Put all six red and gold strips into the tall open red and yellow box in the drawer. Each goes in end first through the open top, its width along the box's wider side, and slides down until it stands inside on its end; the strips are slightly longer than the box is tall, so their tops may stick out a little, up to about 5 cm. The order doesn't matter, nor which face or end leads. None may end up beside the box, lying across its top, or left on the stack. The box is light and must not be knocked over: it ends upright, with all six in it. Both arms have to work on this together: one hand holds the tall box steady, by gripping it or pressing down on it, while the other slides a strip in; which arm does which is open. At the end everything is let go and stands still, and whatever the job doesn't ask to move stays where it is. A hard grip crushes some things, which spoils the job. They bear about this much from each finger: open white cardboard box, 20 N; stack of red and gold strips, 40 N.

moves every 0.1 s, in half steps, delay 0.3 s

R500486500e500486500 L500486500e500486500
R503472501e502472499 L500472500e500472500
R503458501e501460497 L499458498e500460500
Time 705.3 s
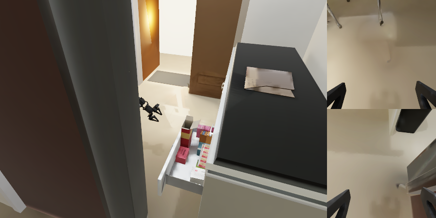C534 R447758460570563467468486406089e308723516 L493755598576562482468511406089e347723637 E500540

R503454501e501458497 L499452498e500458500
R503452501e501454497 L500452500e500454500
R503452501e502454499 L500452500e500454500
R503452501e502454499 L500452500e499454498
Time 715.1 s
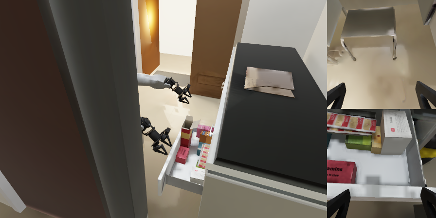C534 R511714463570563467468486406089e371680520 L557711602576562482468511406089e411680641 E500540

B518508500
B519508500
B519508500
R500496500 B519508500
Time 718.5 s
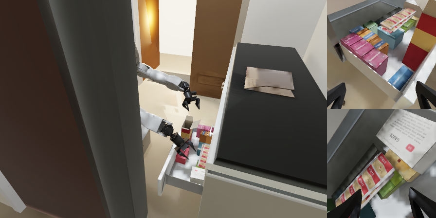C534 R547719459570565470429557458059e421675540 L559710565526544414405496469089e450673661 E500540

R525510511527522487500e511494490 L494488451491532497500
R518516511526518489500 L492488450491534497500
R508518491525522492500 L491486446489534497500
R509514495524522490500e510494492 L494488451489530497500
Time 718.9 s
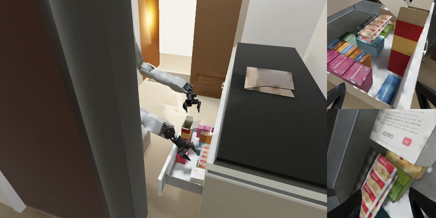C534 R550722459571564470430569482059e425673540 L556710556505538408400496493089e460671657 E500540

R518508509522518489500e499498484 L498486456491524497500
R514508510516512492500 L497488465493520498500
R497508492508508497500 L499490479496512499500
R497506492506508498500e485504475 L499492484497510499500
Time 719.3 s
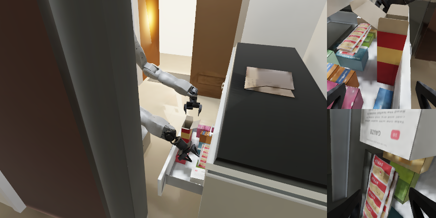C534 R552726459571564471434575505059e428673540 L554710547484532407401497516089e469669649 E500540

R507502502508506497500e481506468 L494494483497512499500
R501504497508506497500 L494496481497512499500
R491510484508508499500 L497492480496510499500
R496508493508508497500e486502475 L498490482496510499500
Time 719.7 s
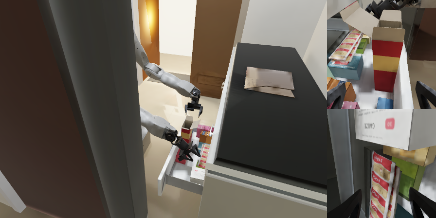C534 R554727460572563472438577515059e427673538 L553709543475529408403498526089e474667644 E500540

R503504503508506497500e482504470 L498492482496510499500
R501502497504504499500 L497492484497508499500
R491504484 L499492490
R494502494e492498490 L499494496
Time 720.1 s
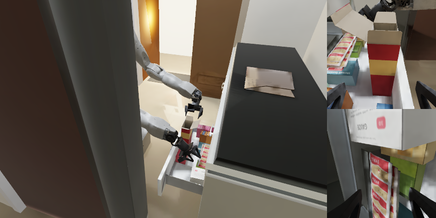C534 R554729460572564472441577523059e426674534 L552709540468527409405499533089e477666640 E500540

Re493498492 L500496500
hold
R495500497 L499496498
L499496498
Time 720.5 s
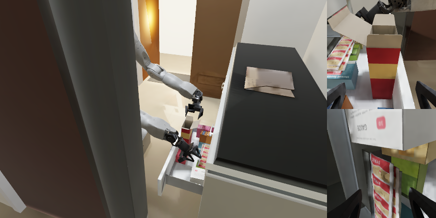C534 R554729459572563471441577524059e425674532 L552709539466527410406500535089e478665638 E500540

L499496498
L500496500
R501496497
R499496498
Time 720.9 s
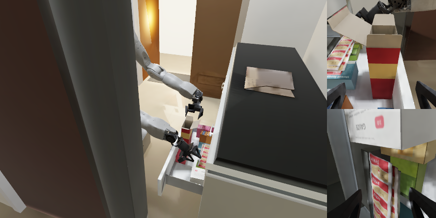C534 R554729459572564471441577525059e424674531 L552709539466527410406500535089e478665638 E500540

R502494499
R503496501
R501496502
R518508496 L487504475
R531522492499496498500 L474510447
R528520491e518490460 L474508447
R529508486e517488456 L470508442
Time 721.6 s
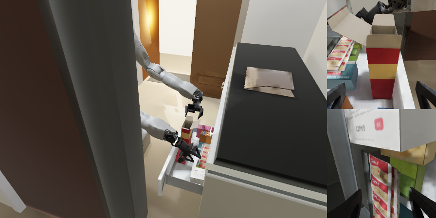C534 R554730458571564471441577525059e424674530 L552709539466527410406500535089e478665637 E500540

R528510478 L476512441
R519512481 L483512455
R520506491 L480506454
R521504493 L482506453
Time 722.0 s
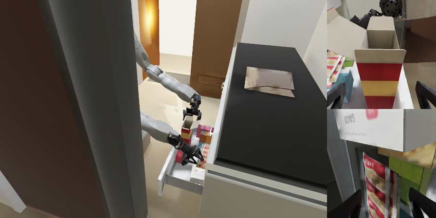C534 R559736458572564473441577523059e428673525 L547711528466526410407500536089e477666632 E500540

R516504492e510490473 L489506461498500501495
R512496492e502492474 L491502472498500501495
R503494489 L497498486500500500494
R501492489 L499498496
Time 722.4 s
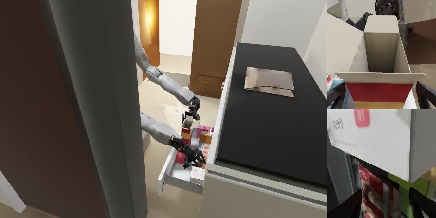C534 R562739457572564473441577524059e432671522 L543714520466526410406500535088e476666626 E500540

R501492497498500501495 L503496501500498500494
R502492499500500500495 L503496501
R500492500500500500492 L501498502500500500494
R503492501500500500492e492498488
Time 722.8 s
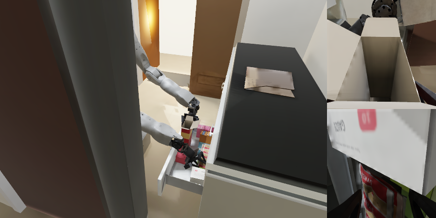C534 R563739456572564473441577523058e432671519 L542714517465526410407500536080e476666623 E500540

R501492502500500500492e491498486 L500498500500500500494
R496492495498498501492
R497488492498500501492 L500498500500500500493
R498488494500500500492
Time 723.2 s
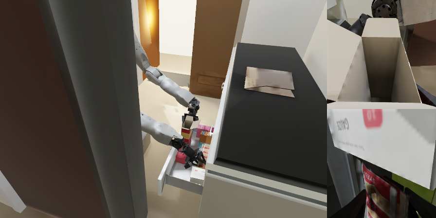C534 R563738457572564473441577524047e431671518 L542714517466526410407500536072e476666623 E500540

R500488500500500500492 L500496500502500499495
R498486501500500500492
R498488501500500500492 L500496500
R498488501500500500492 L501496502
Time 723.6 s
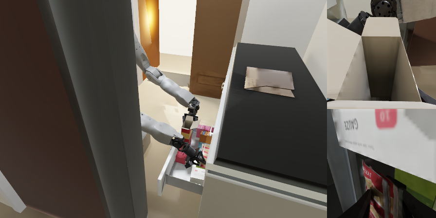C534 R564737456572564473441577523035e431671517 L542715517466526410407500536064e476666623 E500540

R496490501500500500492e489500491 L501496502
R494490502501500502492e486500490
R491492499499500503492
R493490498501500502492
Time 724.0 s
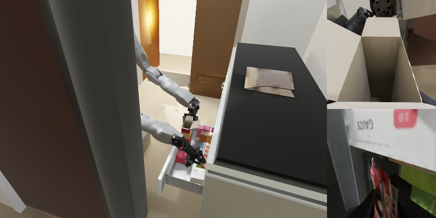C534 R564734456573563473442578523025e430671517 L542714517465526410407500536062e476666624 E500540

R494486500501500502492 L502496499
R494480502501500502492
R494478500500500500495
R498476501499500498495
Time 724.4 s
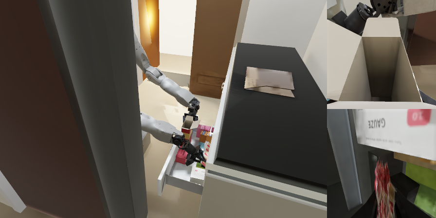C534 R564731456573563473441578523019e429672516 L542714517466526410407500536062e476666624 E500540

R499476498499500498506
R501482497
R501480497
R501478497
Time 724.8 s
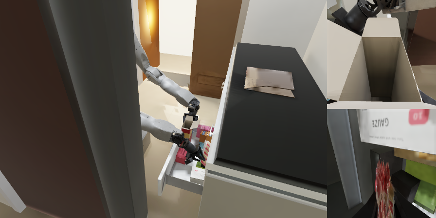C534 R563729456572564473440577523018e427672516 L542714517466526410407500536062e476666624 E500540

R501474497 L500496500
R501480497
R501486497
R499492498e494496489 L500496500
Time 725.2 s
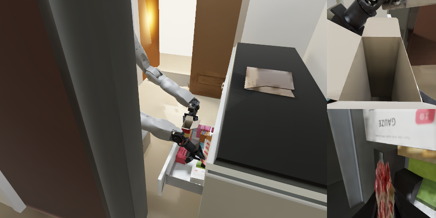C534 R563727456572564473440577523018e427673516 L542714517466526410407500536062e476666624 E500540

R499492498e494496489 L500496500
R500494494
R502494499
R503496503
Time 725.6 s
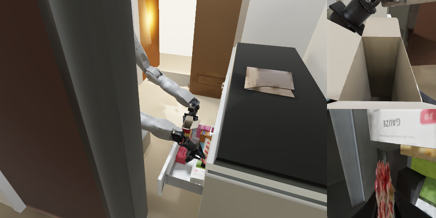C534 R563725456572564473441577523018e426673516 L542714517466526410407500536062e476666624 E500540

R501496504
R501496502
R500496500 L499496498
R500494500
R500494500
R502496499
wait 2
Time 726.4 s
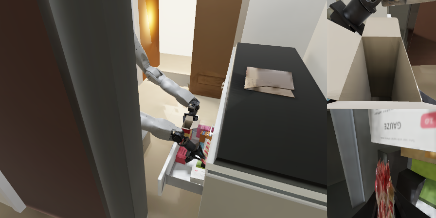C534 R563725456572563473441577523018e426673515 L542714517466526410407500536062e476666624 E500540

hold
hold
R487478506491494490504
R477460512480488479500
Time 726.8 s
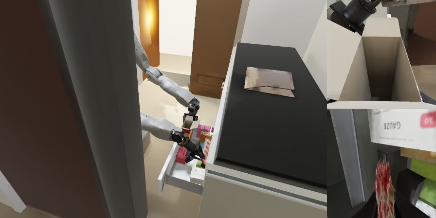C534 R563725456572563473441577523018e425673515 L542714517466526410407500536062e476666624 E500540

R462458500475484475500
R451474485475484477500
R451470468475482477500
R455458454475482477500
R459450452475482477500
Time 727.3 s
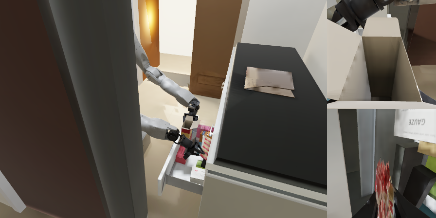C534 R560717457584547472453588508018e416676514 L543714517466526410407500536062e476666624 E500540

R462444454475482475500
R463442458475480477500
R461442460476480478500
R463438466475480477500
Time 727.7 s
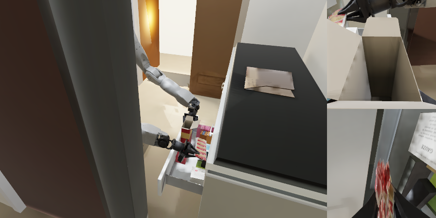C534 R552709450594526478471595488018e403676507 L543714517466526410407500536062e476666624 E500540

R465432471477478476500
R470430485478478478500e473484463
R472424490477478476500e479484467
R476422504479478475500
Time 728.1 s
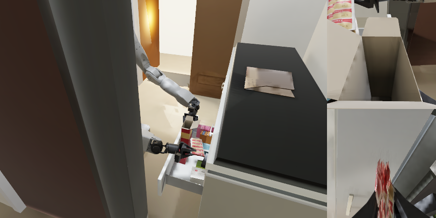C534 R546696444599505489491595469018e395674497 L542714517466526410407500536062e476666624 E500540

R480424517479478475500
R480424523479478475500
R482422529479478475500
R485424539479478475500
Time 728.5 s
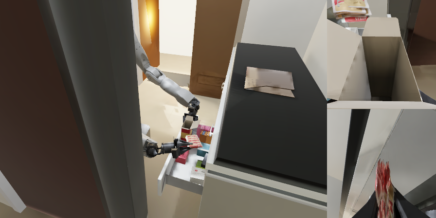C534 R540681444599487506515588456018e390672489 L542714517466526410407500536062e476666624 E500540

R488424546479478475500
R493430555479478475500
R496430558479478473500
R500430563480478473500
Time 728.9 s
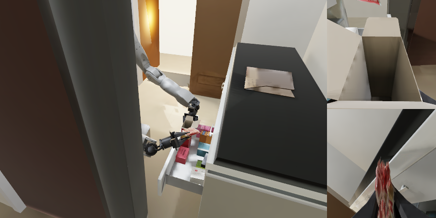C534 R537667452593471525537577448018e388669483 L542714517466526410407500536062e476666624 E500540

R502436565480478473500e526494496
R503446566479480475500e532496500
R507454567481482475500
R507466546490488482500
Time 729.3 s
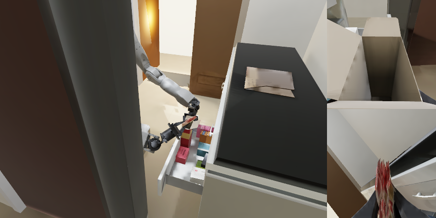C534 R535656465581460544559561447018e390667480 L542714517466526410407500536062e476666624 E500540

R509474547488486483500
R507478561482482478500
R509478539486490484500
R512480536488490483500
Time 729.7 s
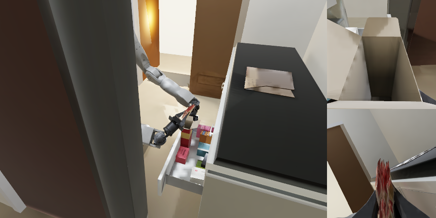C534 R535649477568456559574544449018e395667479 L543714517466526410407500536062e476666624 E500540

R507488540485486480500
R511490534487488485500
R512488530489490485500
R507494527487490485500
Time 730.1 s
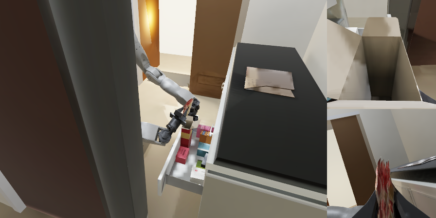C534 R535648487555455570583529453018e400666479 L543714517466526410407500536062e476666624 E500540

R510498524487492487500
R508494518492494490500
R507496515492494490500
R507500515491494490500
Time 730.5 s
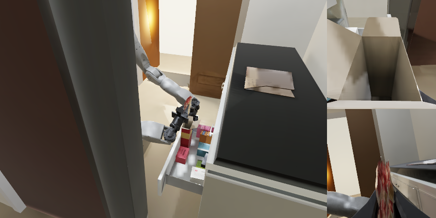C534 R535649493544457579589516458018e406665478 L543714517466526410407500536062e476666624 E500540

R508500512491494490500
R508498510491494490500
R506498513491494490500
R507494508494496494500
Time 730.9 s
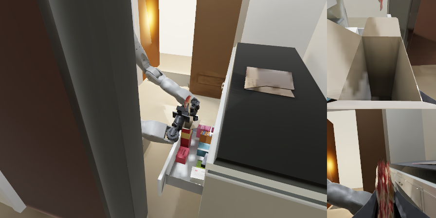C534 R535650497537460584592508463018e410664478 L543714517466526410407500536062e476666624 E500540

R507492502
R506492500
R504494501
R504494501
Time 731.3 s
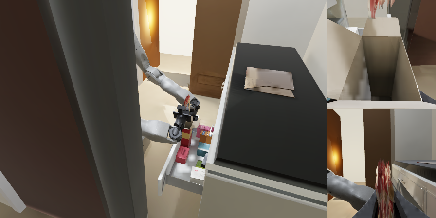C534 R535651499532463587594501467018e413663477 L543714517466526410407500536062e476666624 E500540

R504492501
R504494501
R504494501
R502494499
R502494499e497492492
R500496500
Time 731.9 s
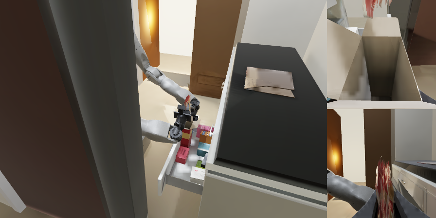C534 R536651499531463587594501467018e414663477 L543714517466526410407500536062e476666624 E500540

R499494498
R499496498
R499496496
hold
hold
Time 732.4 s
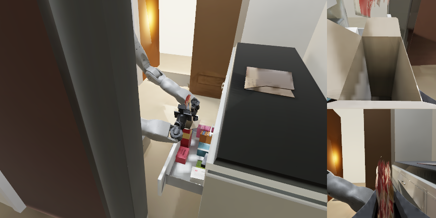C534 R536651500531462587594501467018e414663477 L543714517466526410407500536062e476666624 E500540

hold
hold
hold
R501520504501502497508
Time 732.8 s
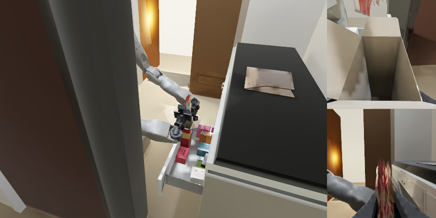C534 R536650499531463587594501466018e414663477 L543714517466526410407500536062e476666624 E500540

R502544506 L500498500
R502552506
R502544512 L500500500
R501534510498498501500e507492496 L500502500
R503532503494500502500e504488486 L500502500
R503528497483500506500
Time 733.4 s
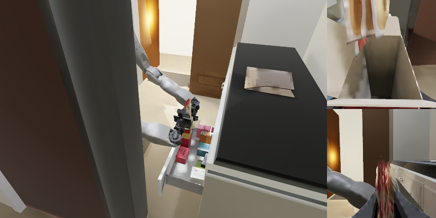C534 R536658499532462587594500465018e414663478 L543715517466526410407500535062e476666624 E500540

R505526490477502508500 L499498498
R504532499470500510500 L499496498
R505538509465500514500 L499496498
R506546517463500514500 L501494496
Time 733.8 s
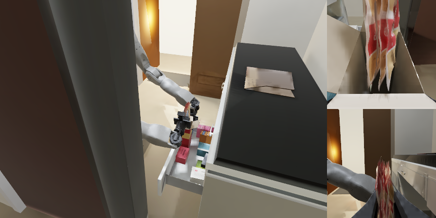C534 R536666502532469589594500466018e415662477 L543716518466527410406500535062e476666624 E500540

R508548518462500513500 L499494496
R509548522463500514500 L499494498
R509544522465498514500 L500496500
R508544518464498512500
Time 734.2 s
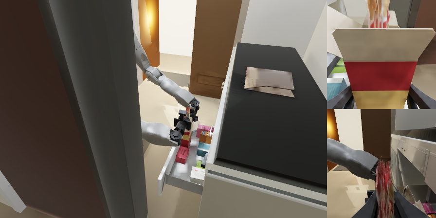C534 R538676504535494594594500465018e414659471 L543716517466527410406500535062e476666623 E500540

R509546516462500513500
R508544512460500513500 L500496500
R508542510460500513500 L500496500
R507538508463500514508 L500496500
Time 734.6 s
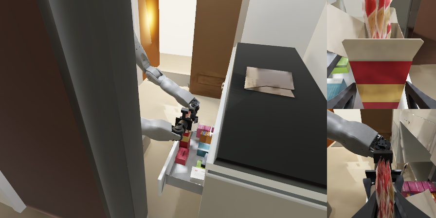C534 R540686509533521592594501466019e415657468 L542716517466526410406500535062e476666623 E500540

R506536504463500514500 L500496500
R505530503462500513500 L500496500
R506524500464500512500
R506510498477500506500
